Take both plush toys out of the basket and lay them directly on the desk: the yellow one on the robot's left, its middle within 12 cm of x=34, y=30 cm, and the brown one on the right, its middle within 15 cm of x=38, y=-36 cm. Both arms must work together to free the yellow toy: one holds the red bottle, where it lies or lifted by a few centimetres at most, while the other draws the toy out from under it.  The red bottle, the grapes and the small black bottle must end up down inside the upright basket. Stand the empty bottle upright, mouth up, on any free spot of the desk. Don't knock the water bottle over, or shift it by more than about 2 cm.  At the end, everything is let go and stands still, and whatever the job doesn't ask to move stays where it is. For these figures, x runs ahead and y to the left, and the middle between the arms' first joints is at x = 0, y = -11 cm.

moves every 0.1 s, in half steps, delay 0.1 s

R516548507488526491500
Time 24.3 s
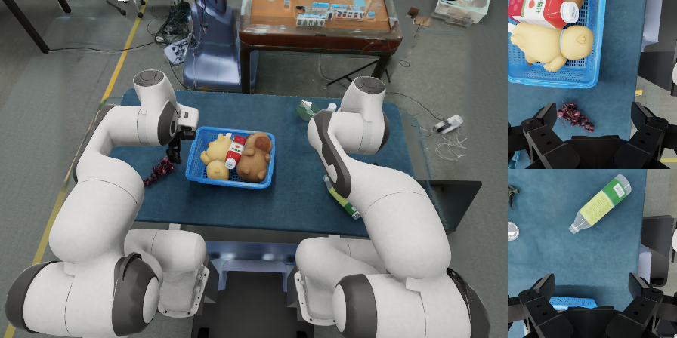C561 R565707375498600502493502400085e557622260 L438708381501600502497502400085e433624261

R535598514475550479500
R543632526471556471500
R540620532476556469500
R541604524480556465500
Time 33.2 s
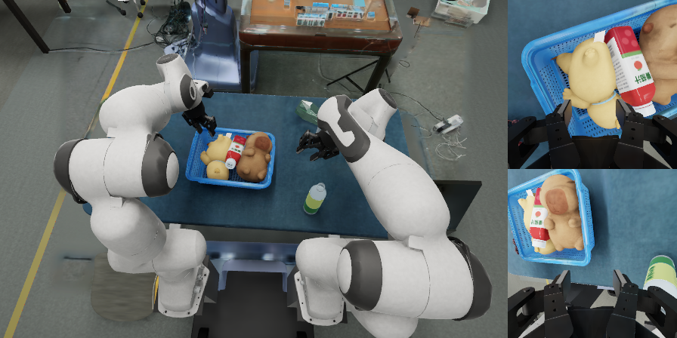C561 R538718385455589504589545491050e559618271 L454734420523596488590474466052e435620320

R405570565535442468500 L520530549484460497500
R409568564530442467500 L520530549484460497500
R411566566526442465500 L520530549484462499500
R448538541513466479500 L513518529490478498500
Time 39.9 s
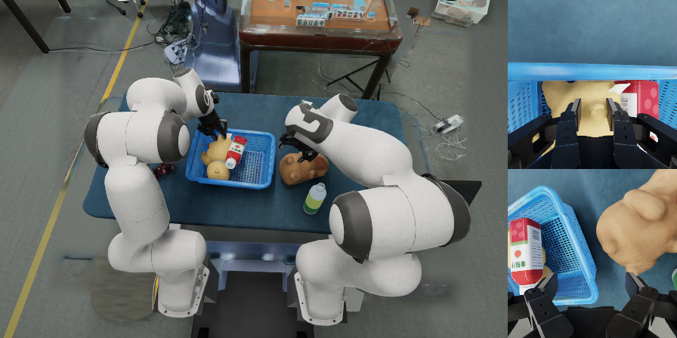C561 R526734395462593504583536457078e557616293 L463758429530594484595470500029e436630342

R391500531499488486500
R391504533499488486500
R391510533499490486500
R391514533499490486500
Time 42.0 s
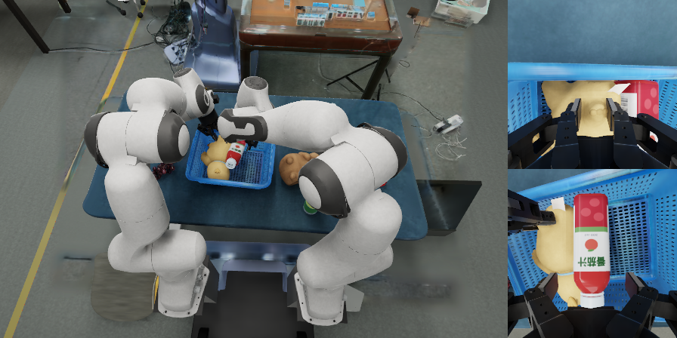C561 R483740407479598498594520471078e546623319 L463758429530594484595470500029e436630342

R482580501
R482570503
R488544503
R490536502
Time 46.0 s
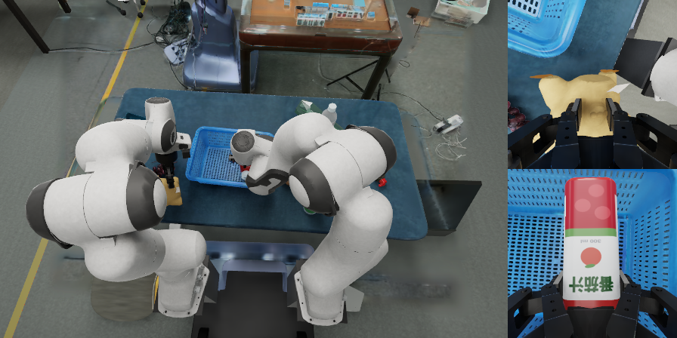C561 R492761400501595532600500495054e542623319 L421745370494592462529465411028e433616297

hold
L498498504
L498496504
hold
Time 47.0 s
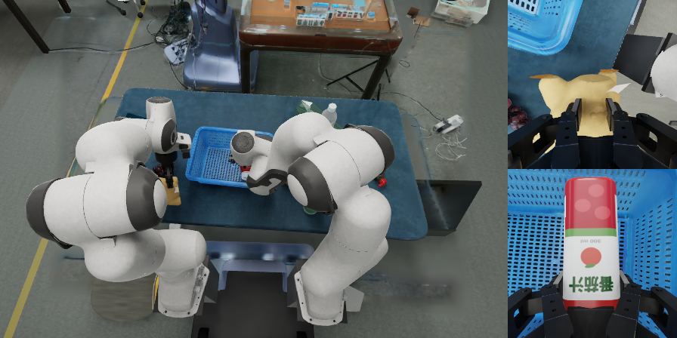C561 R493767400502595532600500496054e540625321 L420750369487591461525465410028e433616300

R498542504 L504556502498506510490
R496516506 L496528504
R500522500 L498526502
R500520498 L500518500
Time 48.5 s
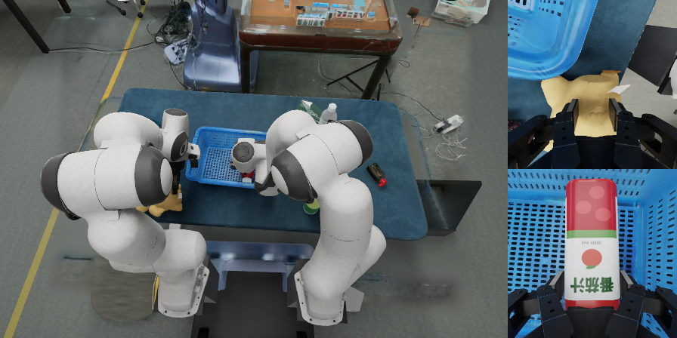C561 R492773401501595532600501495069e537628326 L421758371482591462524466409044e434617309

R508420500478500499500 L518424531498500500514
R504444492482500501500 L513462513498500498505
R500422494476498501500 L498454538508490502527
R506398498470500501500 L483450553518480503527
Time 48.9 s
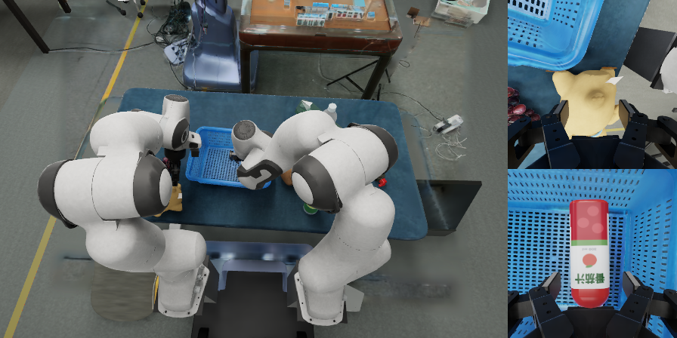C561 R493758400501598519600500495072e545622317 L422747376482591463527468409061e434616305

R544390500470496501500 L458456578530466507524
R576414500478492501500 L444476581536454508515
R614476495488488501500 L438516575538454504507
R624498496496486500500 L441528573536458502500
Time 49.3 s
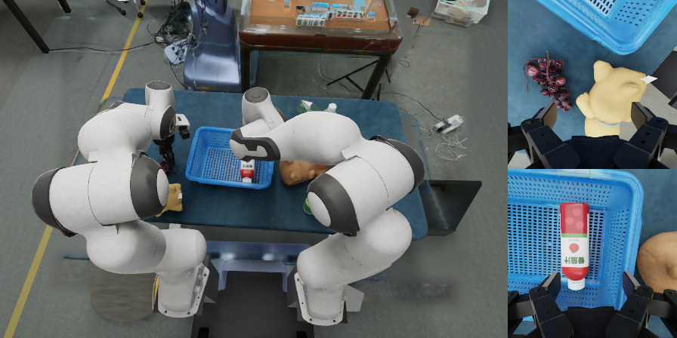C561 R508740401500600503600500501072e551618305 L411742393486597482555493417085e432617306

R624500494500488500500 L453558562520476501500
R624498494500488500500 L461580556504494500500
R624496498498488500500 L480558535
R626498496498488500500 L493514516
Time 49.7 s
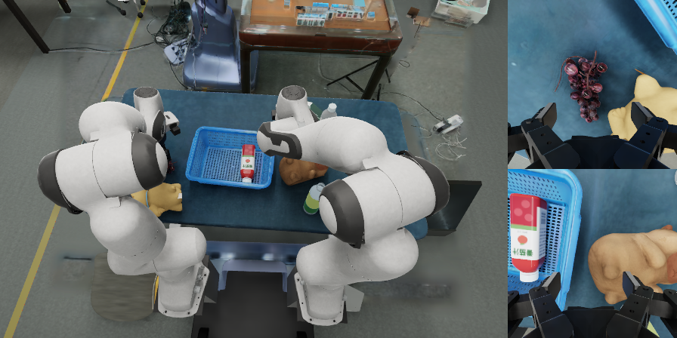C561 R534739400500600502599500510072e556617299 L403756404487598488564499423085e430619316

R626498496498488500500 L502482496
R626498496500486500500 L502490494
R626498498500486498500
R626496498498488498500
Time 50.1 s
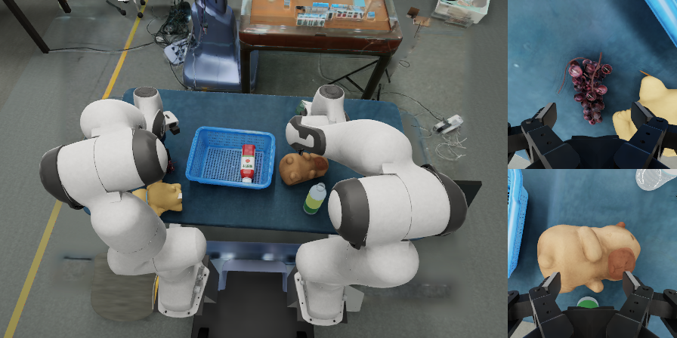C561 R561739399500600502598500520072e560616296 L403754403487598488564499423085e429619319

R626498496498488498500
R626496498498486500500
R628506500498486500500
R628512500498488500500
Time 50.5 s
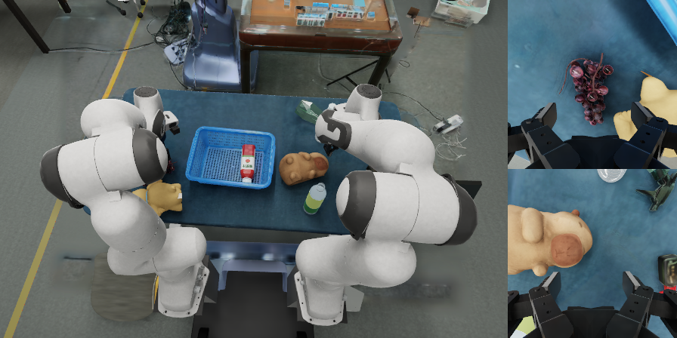C561 R587738398499600501596500529072e564617297 L403754404487599489564500423085e429619319

R624526500498492498500
R622538500
R616552502
R616560504
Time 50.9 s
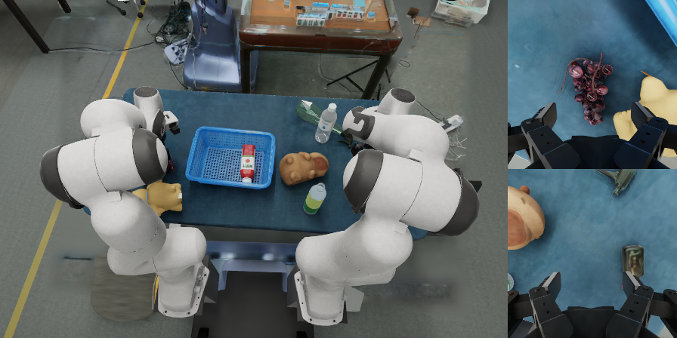C561 R612745397500600500595500532072e568619307 L403754403487599489564499423085e429619319

R614562503
R614560503
R566536503
R518510505
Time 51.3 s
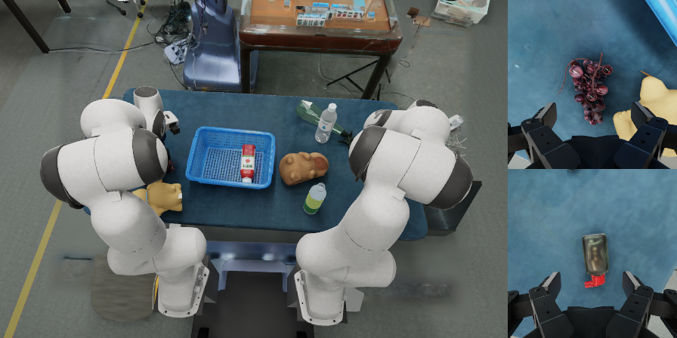C561 R634756396500600500595500532072e573623320 L403754403487599489564499423085e429619319

R486496507
R496498500
R508506496
R506504498
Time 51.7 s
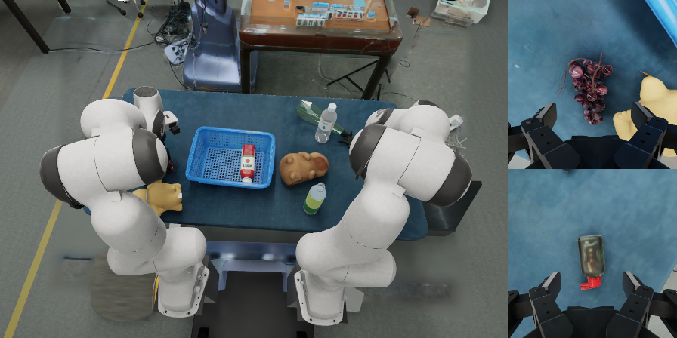C561 R632755397500600500595500532072e574624321 L403754403487599489564499423085e429619319

hold
hold
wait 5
R498542502500496500500 L490546500500504502500
R496584504500494500500 L480594501
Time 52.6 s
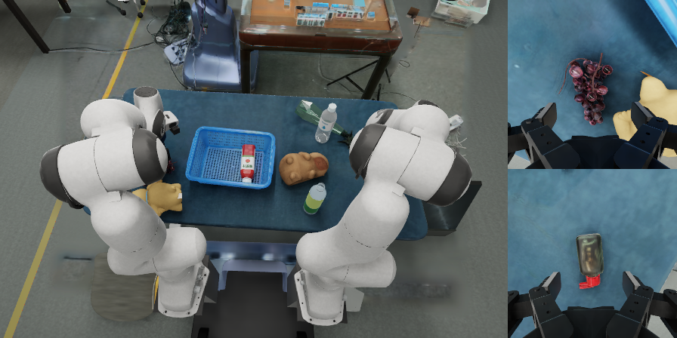C561 R633757397500600500594500534072e575626325 L403755403487598488563499422085e429621323

R494612506500494500500 L478624499
R496602506502494500500 L480612497
R498564506 L488570499
R500546504 L490550500
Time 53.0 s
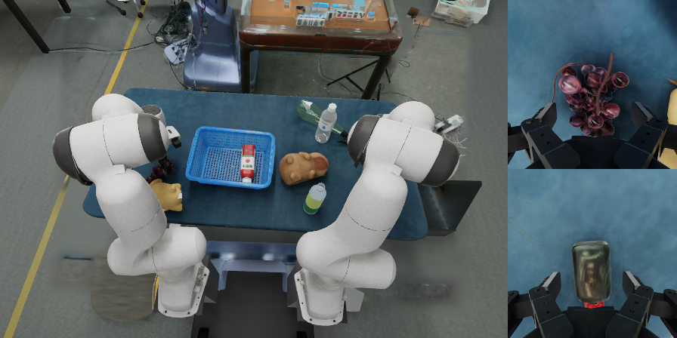C561 R632778397501600500593499537072e578632335 L399777402486598488562499422085e426627336

R500522502500500502460 L494526502502502500460
R498506504500500502460 L496510502502502500460
R500496502502500502460 L498498502502500500460
R498496500502500502460 L500498502500500500460
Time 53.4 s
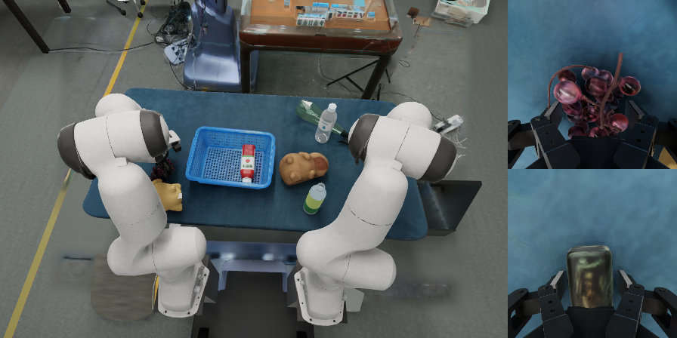C561 R632781398501600500593500537050e580635338 L399781402486599489562500421064e425629339

R498500498500500502460 L500500500500500500460
R496500498500500500460 L500502500500500500460
R496500498500500500460 L500502500500500500460
R498500498500500500460 L500502500500500500460
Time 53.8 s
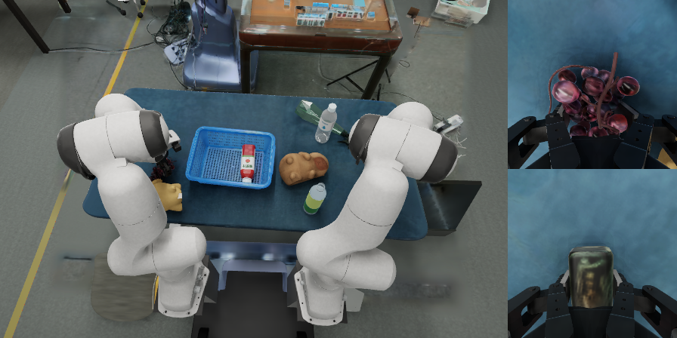C561 R632780398500600500593500537042e580635337 L399780402486599489562500421052e425629339

L500502500500500500460
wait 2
R500446500
R500390500
R498350498
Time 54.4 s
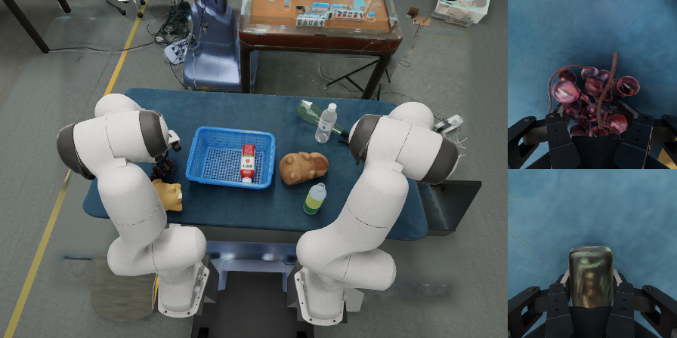C561 R632771398501600501593499537042e578631332 L399780402486599489562500421051e425629339

R498356496
R482384497
R462388500
R416424502498506500490
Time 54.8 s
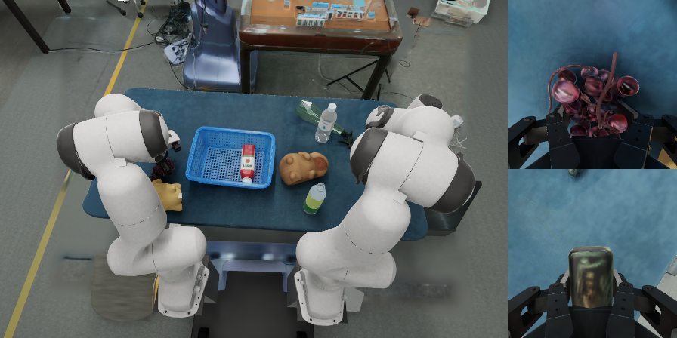C561 R628744398500600501593500537042e572621314 L399780402486599489562500421051e425629339

R384464500498512500490
R364502503500512500490
R370502506502512498490
R378496504502512498490
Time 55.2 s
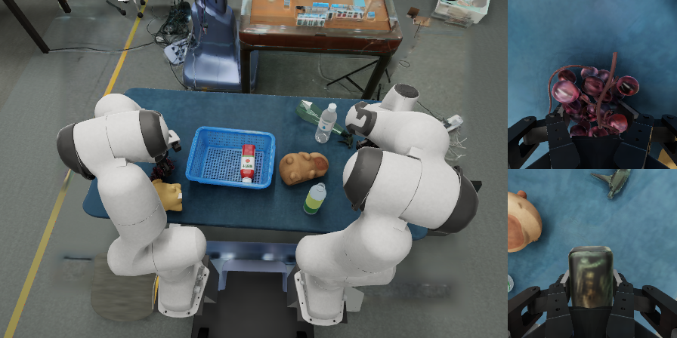C561 R602739399500600500596500529042e566618303 L399780402486599489562500421051e425629339

R374498504500512500490
R370500506500512500490
R372498506500512500490
R370498506500512500490
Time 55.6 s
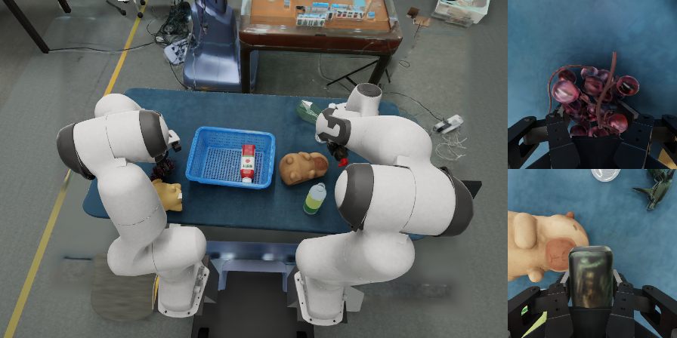C561 R575739400500600500598500521042e562617299 L399780402486599489562500421051e425629339

R368500504500512500490
R370500506500512500490
R372500506502512500490
R372500508500512500490 L506472504
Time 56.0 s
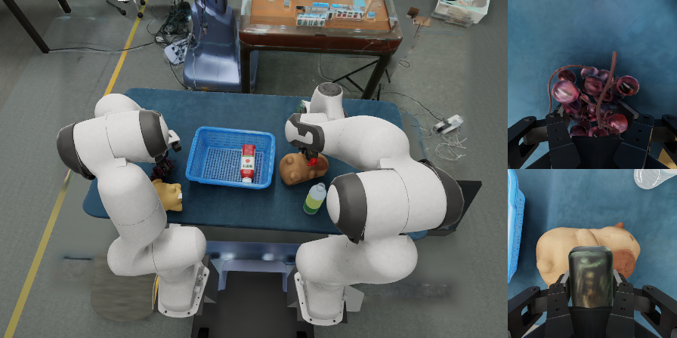C561 R547740400500600500599500512042e558617299 L399781402486599489562500421051e425628337

R370500510500512500490 L508444506
R370500510500512500490 L510420506
R370500508500512500490 L508420502500496500490
R372500506498512500490 L508430500500490498490
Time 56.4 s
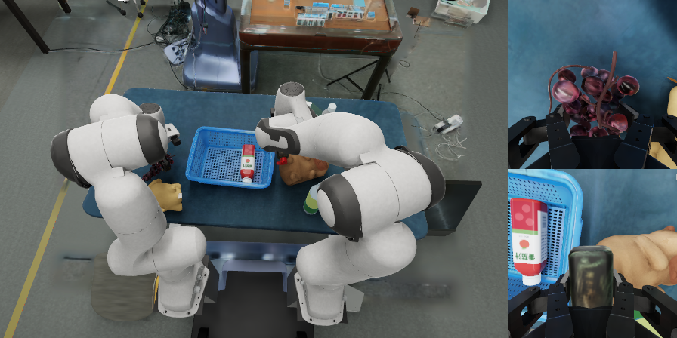C561 R520740401500600501600500503042e553618305 L400768403486598490563501422051e427624330

R370498510498512500490 L506430500500484498490
R372498512500512500490 L504426500500484498490
R372500510500512500490 L502426500500484500490
R372506508500512498490 L508428502500482498490
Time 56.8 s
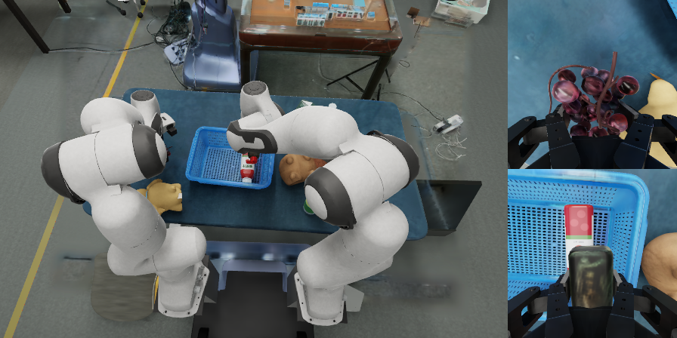C561 R492740402499600501600501495042e547621314 L400754404488599489571501430051e429620320

R374510510500512498490 L512428503500482498490
R412558510500508498490 L521440511500474498490
R450600506 L527454517500468498490
R486634509 L531474523498462498490
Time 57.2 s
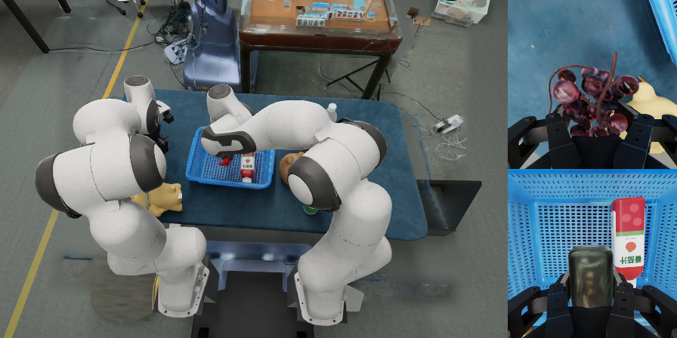C561 R473751403500600499599500489042e539628326 L403742406491599488583501445051e430618315

R494630510 L531482523498458498490
R498600506 L531490527498456498490
R498576506 L535494528498456500490
R498546506 L537498530498456500490
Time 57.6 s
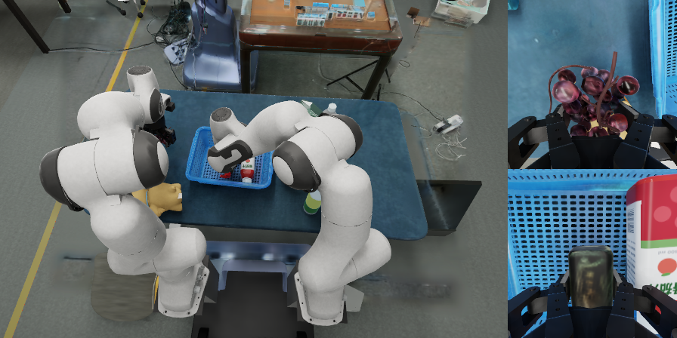C561 R473774403500600500599500489042e534636337 L409741411496599484597500475051e430619318

R498534506 L542498532498458500490
R500516504 L525496519498476498490
R498504506 L508494506
R500498504 L500494498
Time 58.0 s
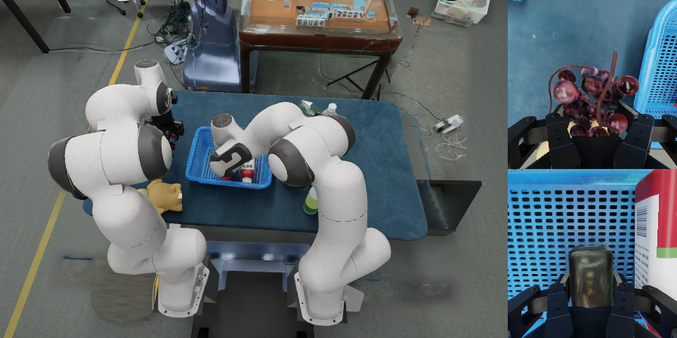C561 R472779403500600500599500489042e532639340 L414741415498598482600501494051e431621323

R500498504 L502494498
L504494498
L504494498
L504496498
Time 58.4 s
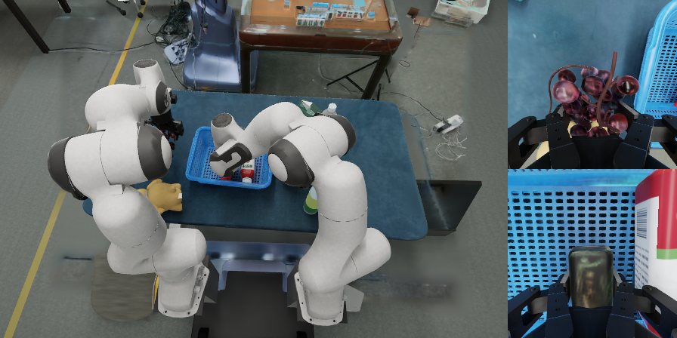C561 R472779404500600500599500489042e532639340 L414741415499598483600500494051e431621323

hold
hold
hold
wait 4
R500498500500500500514
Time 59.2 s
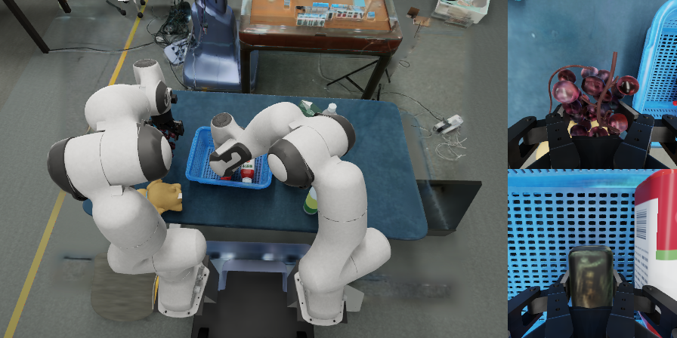C561 R472779404500600500599500489042e532639340 L414740415499598483600500493051e431620322

R500498500500500500514
R502446498500500500514
R502394498500500500508
R529366487 L536500500
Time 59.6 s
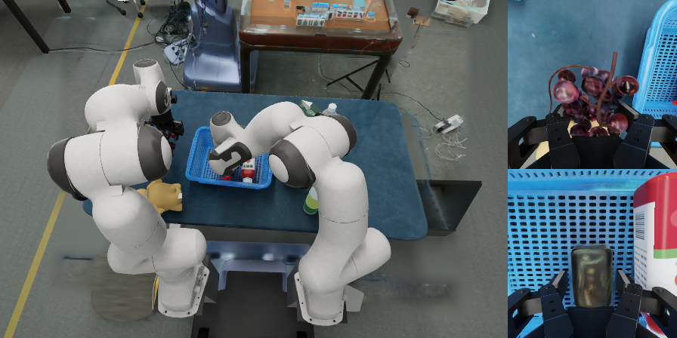C561 R472769405500600501599500489056e535635335 L414740415499598483600500493051e431620322

R555386475 L572500501
R586426466 L598500499
R596436463 L590500500
R602438459 L580500500
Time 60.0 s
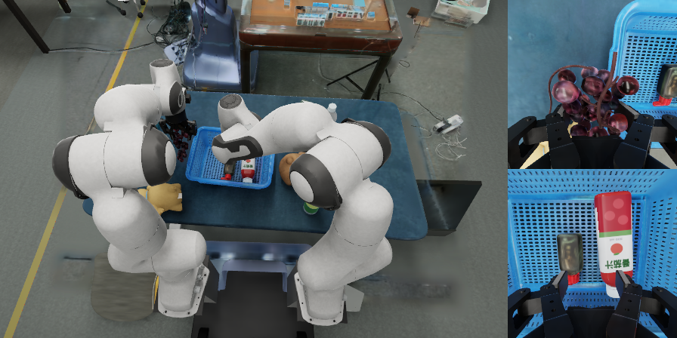C561 R488749399501600501599499489056e544623317 L431740415499598483600500493051e434620322

R600436459 L582500500
R600438461 L586500500
R600438461 L586500502
R602438461 L582516504
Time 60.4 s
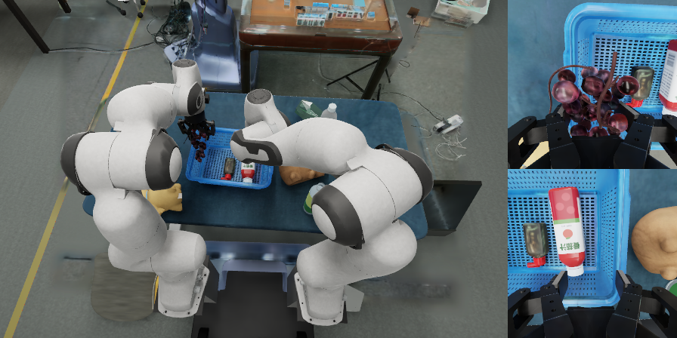C561 R509735392501600501599499489056e552617297 L449740415499599483600500493051e437621323

R602436461 L580534504
R559464477 L548580504
R516492491 L522610503
R488512501 L498630504
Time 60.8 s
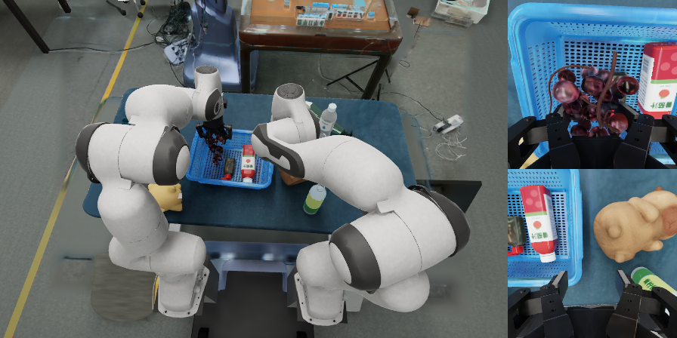C561 R522727386500600500599500489056e557616282 L460754415499598482600500493050e440624330

R494506502 L498626506
L500592506
L500566504
L500538504
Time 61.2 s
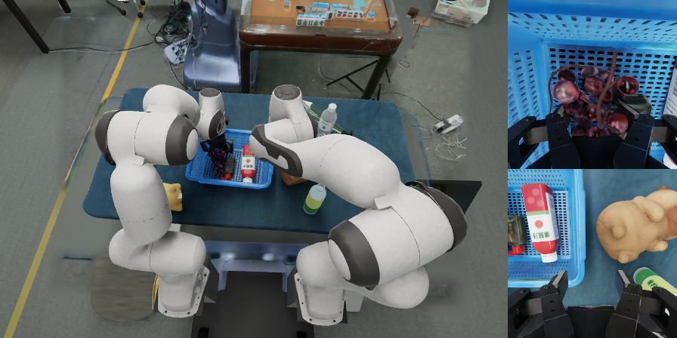C561 R521727387500600500599500489056e556616283 L460775415499598482600500494050e441631343

L500532504
L500522502
L502518502
L502512500
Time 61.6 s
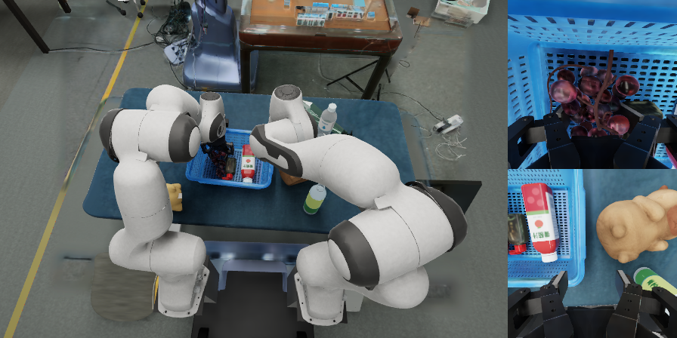C561 R521728387500600500599500489056e556616283 L460778415499598482600500494050e442633345

L504510500
L504508498
L504508498
L504510498
L504510498
L504508498500500500521
L504508498500500500521
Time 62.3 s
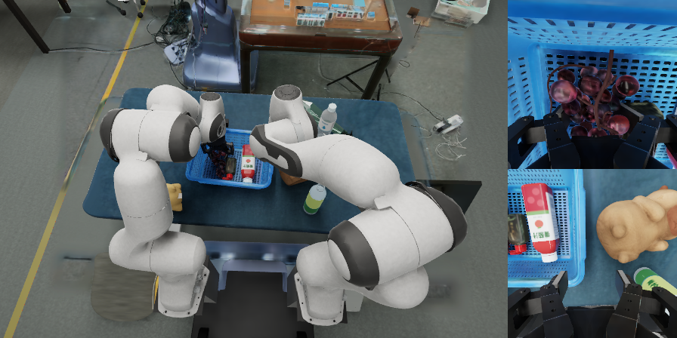C561 R521728387500600500599500489056e556616283 L460778416499598482600500494049e442632344

L504466506500500500521
L503422514500500500514
L501388518500500500506
L501392516
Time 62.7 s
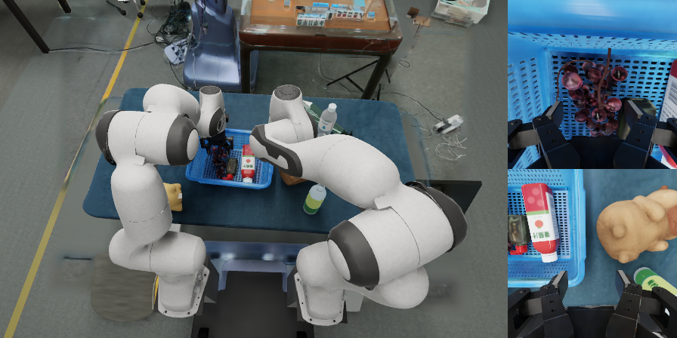C561 R521728387500600500599500489056e556616283 L460764418499599483600500493070e441629339

L503410514
L501410516
L501402516
L501400516
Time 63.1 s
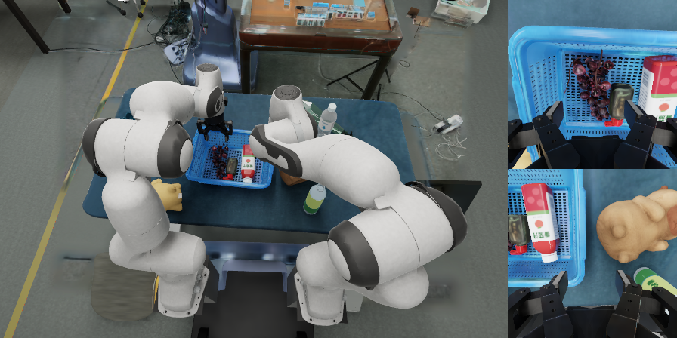C561 R521728387500600500599500489056e556616283 L461744421499599483600500493070e440624331

L500446510
L498488504
L498516500
L500506504
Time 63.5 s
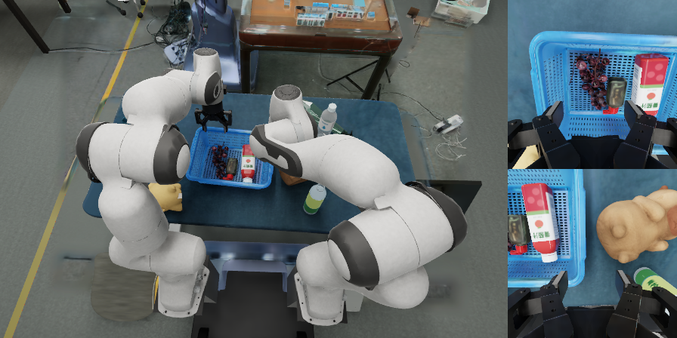C561 R521728387500600500599500489056e556616283 L461737422499598482600500493070e440622327

L500496502
hold
hold
hold
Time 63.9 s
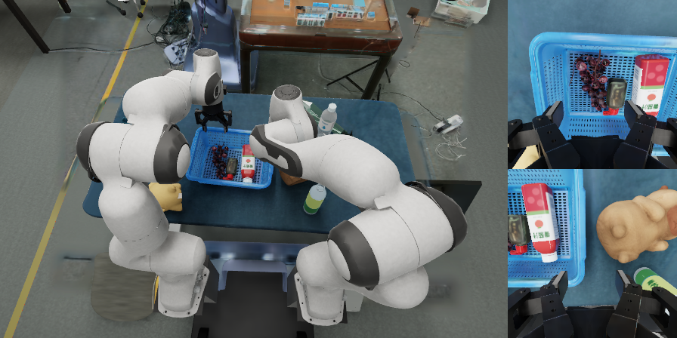C561 R521728387500600500599500489056e556616283 L461737423499598483600500493070e440622328

hold
hold
hold
hold
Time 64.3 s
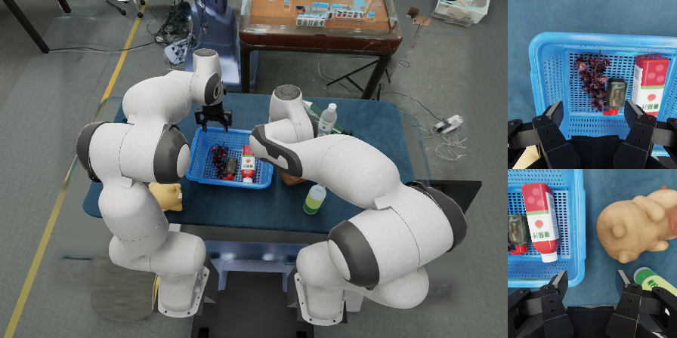C561 R521728387500600500599500489056e556616283 L461737423499598483600500493070e440622328

hold
hold
hold
hold
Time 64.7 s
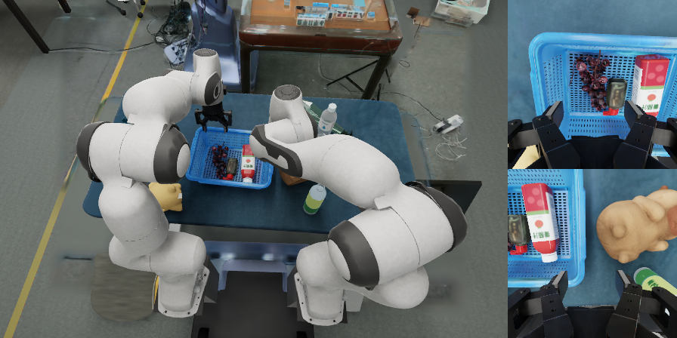C561 R521728387500600500599500489056e556616283 L461737423499598483600500493070e440622328

hold
hold
hold
hold
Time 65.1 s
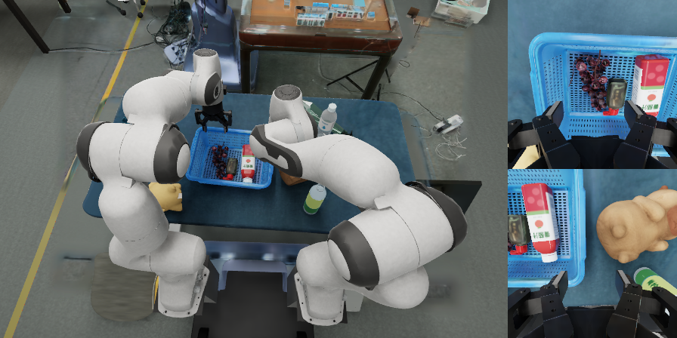C561 R521728387500600500599500489056e556616283 L461737423499598483600500493070e440622328

done
